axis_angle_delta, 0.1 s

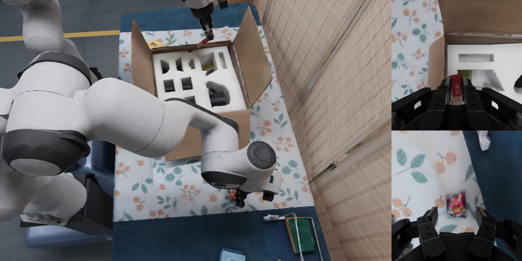R 607 -289 78, 0 0 -100, -34 -94 0, 58. L 551 244 259, 24 3 -97, 8 -100 -1, 15. Camera 440 -503 971, 4 45 -89, 100 -8 0

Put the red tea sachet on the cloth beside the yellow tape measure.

right position: 0.0 0.0 0.0
left position: -3.1 3.7 1.2; rotation: -0.34 0.89 -0.31 3.3; gripper: 1.4
